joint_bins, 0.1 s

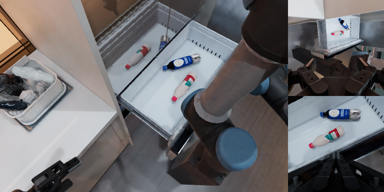R joints -294 -85 149 -145 -60 -89, 125 -605 306, 51 -8 -85, -42 -89 -17, 1. L joints -203 -115 136 -134 -136 -30, 301 74 580, -4 -76 -65, -3 -65 76, 85. Camera 146 -20 1057, 28 -33 -90, -78 -62 -2

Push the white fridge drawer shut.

116 140 123 140 129 92 0 128 128 128 128 128 128 255
